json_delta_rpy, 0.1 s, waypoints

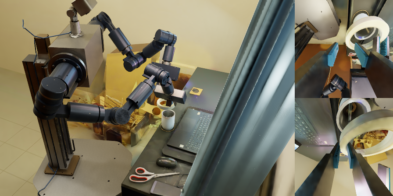R 484 50 166, 17 51 -84, -95 31 0, 15. L 402 99 203, -18 -50 -85, 95 -32 -1, 35. Camera 478 -1313 1131, -9 82 -56, 99 10 0

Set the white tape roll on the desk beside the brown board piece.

{"right": {"position": {"x": -2.1, "y": 1.2, "z": 1.2}, "rotation": {"roll": -0.2, "pitch": 0.2, "yaw": -0.5}, "grip": 0.00}, "left": {"grip": 0.37}}
